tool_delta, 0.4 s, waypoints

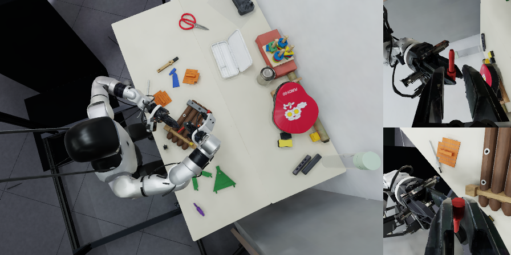R -20 855 172, -50 66 56, 55 74 -38, 11. L -64 864 169, 79 0 -61, 19 95 25, 20. Camera 1040, 0 98 19, 100 0 0

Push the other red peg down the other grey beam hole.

R500500500500500500489 L500498485500500499501
